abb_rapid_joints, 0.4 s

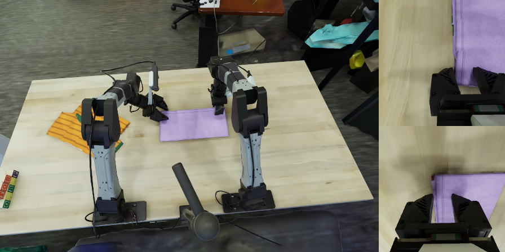R joints 8 131 112 -74 0 99, 427 -179 23, -5 0 -100, -100 2 5, 38. L joints -8 132 98 -51 46 79, 433 54 23, -2 -72 -69, -100 -1 4, 40. Camera -112 -20 851, 48 -3 -87, -8 -100 -1
T_ROB_R: MoveAbsJ [8.2,130.6,112.3,-74.3,-0.1,99.5], vmax, fine, tool0;
T_ROB_R: g_MoveTo 38.4;
T_ROB_L: MoveAbsJ [-7.9,131.9,98.4,-50.8,45.9,78.8], vmax, fine, tool0;
T_ROB_L: g_MoveTo 40.0;

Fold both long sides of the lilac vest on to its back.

T_ROB_R: MoveAbsJ [8.0,130.9,110.7,-70.3,0.1,100.3], vmax, fine, tool0;
T_ROB_R: g_MoveTo 0.0;
T_ROB_L: MoveAbsJ [-8.5,132.4,97.7,-47.7,43.9,78.2], vmax, fine, tool0;
T_ROB_L: g_MoveTo 0.0;
